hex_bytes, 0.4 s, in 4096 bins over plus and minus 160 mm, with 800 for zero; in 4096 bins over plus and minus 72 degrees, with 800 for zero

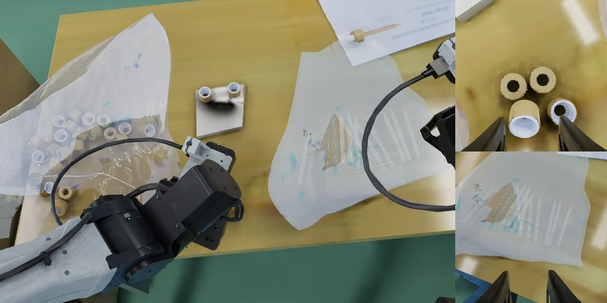R 225 506 231, -23 88 42, 88 1 47, 28. L -65 661 193, 21 85 49, 92 0 -39, 40. Camera 700, -5 92 38, 100 5 0

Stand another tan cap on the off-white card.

800800800800800800B6F8008028088037FE80298C
